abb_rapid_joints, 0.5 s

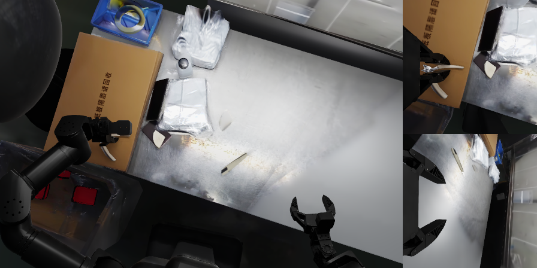R joints 9 -118 53 -137 -80 -32 -21, 358 -356 129, 78 20 -60, 25 -97 0, 94. L joints 57 115 36 -101 36 29 -50, 437 384 73, 2 -14 -99, -98 -19 0, 14. Camera 315 15 1502, 13 3 -99, 19 -98 -1
T_ROB_R: MoveAbsJ [8.7,-117.9,52.9,-136.8,-80.5,-32.0,-20.9], vmax, fine, tool0;
T_ROB_R: g_MoveTo 94.4;
T_ROB_L: MoveAbsJ [56.6,114.7,35.6,-101.5,35.7,29.2,-50.0], vmax, fine, tool0;
T_ROB_L: g_MoveTo 13.8;

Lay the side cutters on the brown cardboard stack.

T_ROB_L: MoveAbsJ [52.5,113.7,35.8,-103.8,35.6,32.0,-52.9], vmax, fine, tool0;
T_ROB_L: g_MoveTo 27.5;
